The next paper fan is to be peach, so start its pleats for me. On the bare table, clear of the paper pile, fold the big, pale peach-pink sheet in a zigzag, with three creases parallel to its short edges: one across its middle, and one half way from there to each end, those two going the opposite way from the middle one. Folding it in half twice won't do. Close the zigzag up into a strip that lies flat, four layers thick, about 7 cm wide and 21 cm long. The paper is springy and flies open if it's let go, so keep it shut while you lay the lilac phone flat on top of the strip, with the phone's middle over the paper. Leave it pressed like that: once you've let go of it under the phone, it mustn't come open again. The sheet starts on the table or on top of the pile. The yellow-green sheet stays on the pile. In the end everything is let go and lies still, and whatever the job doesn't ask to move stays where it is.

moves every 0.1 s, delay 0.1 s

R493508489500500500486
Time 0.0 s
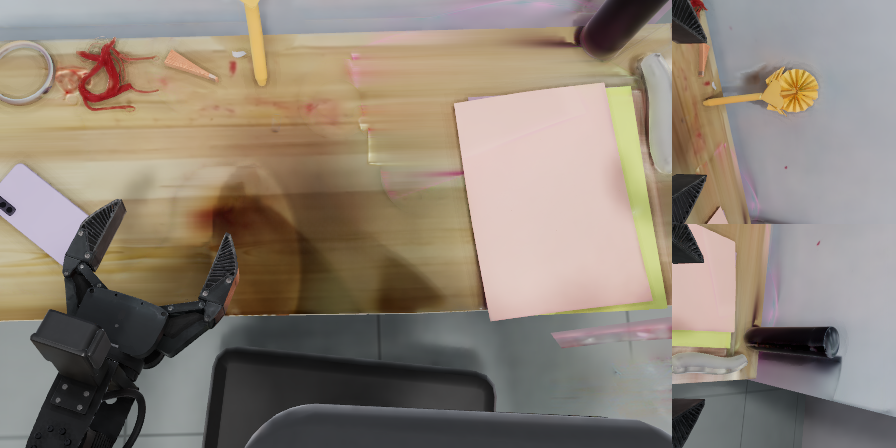C579 R597655295489557582599499514108e575644172 L461657288531526591595500468109e424606154

R486517479500500500487
R483524472499500501489
R483525471498501501481e481473455
R484526471498501501485e487468456
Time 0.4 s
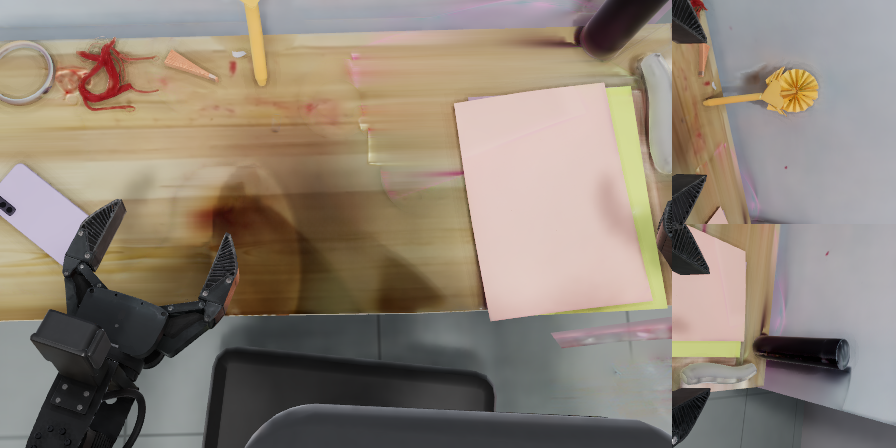C579 R592660289490555583599498513094e567640161 L461657288531526591595500468109e424606154

R484525472497500501489
R487522476494507504489
R490517482491513506493e487495493
R489512487491515507489e491502501
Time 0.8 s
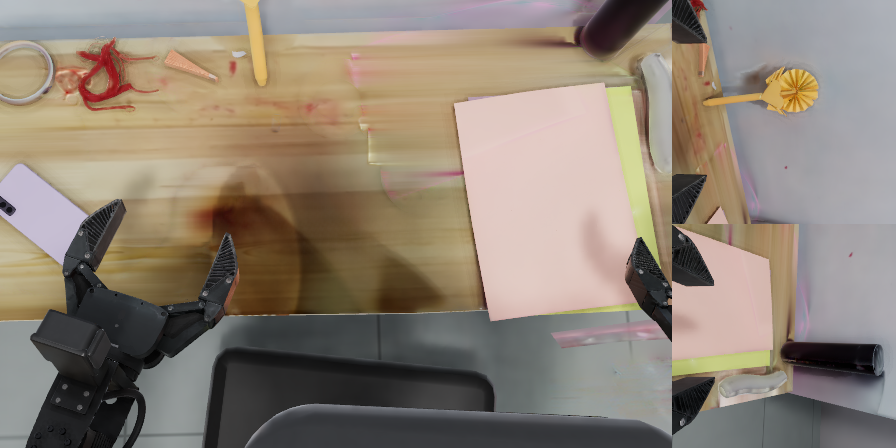C579 R587669279494560580600502506079e560631150 L461657288531526591595500468109e424606154

R489511488492514506491
R489509490493514507488
R491509490492514507491
R496509491492514506489
